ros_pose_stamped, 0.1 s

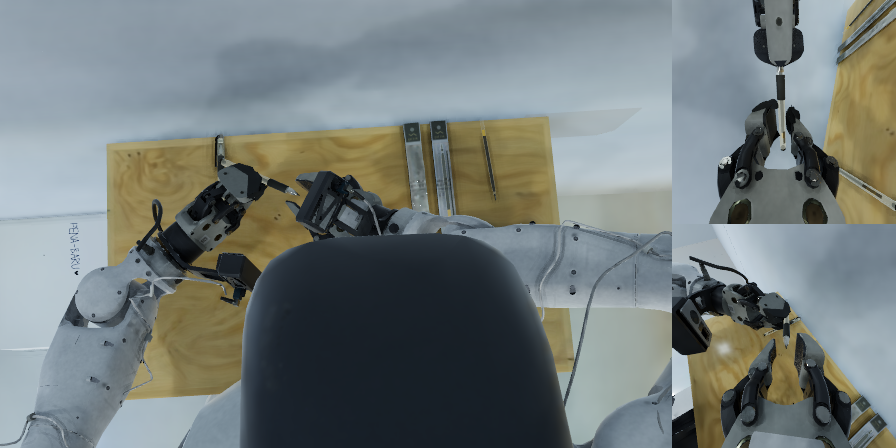R 341 50 176, 47 80 -37, 86 -50 0, 26. L 369 108 151, 61 -79 5, -26 -26 -93, 10. Camera 132 13 1259, 15 -1 -99, -7 -100 0
right_pose: {position: {x: 0.3406, y: 0.0498, z: 0.1762}, orientation: {x: -0.719, y: -0.413, z: -0.485, w: 0.279}}
right_gripper: {position: 0.0256}
left_pose: {position: {x: 0.3689, y: 0.1081, z: 0.1506}, orientation: {x: -0.338, y: 0.599, z: -0.718, w: 0.104}}
left_gripper: {position: 0.0099}

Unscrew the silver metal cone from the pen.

right_pose: {position: {x: 0.3427, y: 0.0519, z: 0.1752}, orientation: {x: -0.719, y: -0.412, z: -0.485, w: 0.279}}
right_gripper: {position: 0.0000}
left_pose: {position: {x: 0.3688, y: 0.1079, z: 0.1508}, orientation: {x: -0.339, y: 0.599, z: -0.718, w: 0.105}}
left_gripper: {position: 0.0000}
